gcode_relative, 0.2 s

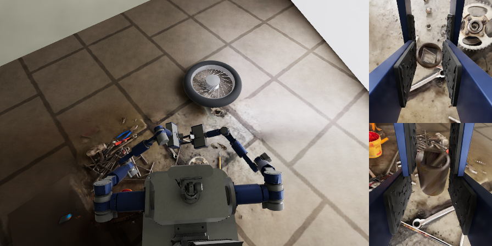R 437 13 307, 2 90 -44, 99 6 16, 34. L 434 21 333, 17 -41 -90, -99 -6 -16, 24. Camera -140 31 1600, 49 -3 -87, -6 -100 0

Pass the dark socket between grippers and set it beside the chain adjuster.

T1 G91 G1 X0.1 Y0.6 Z1.8 A0.0 B0.0 C0.0 S0.0
T2 G91 G1 X0.1 Y-1.6 Z1.4 A0.0 B0.0 C0.0 S0.0
